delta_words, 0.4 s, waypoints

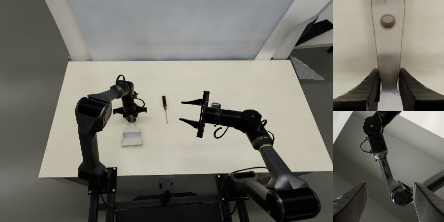R 77 631 324, -93 24 29, -14 49 -86, 53. L -162 933 431, 1 97 -22, 100 1 8, 22. Camera 953, 2 89 46, 100 -2 0

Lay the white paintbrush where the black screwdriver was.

R tipaway 0 open 1 L up 1 tipaway 0 open 15
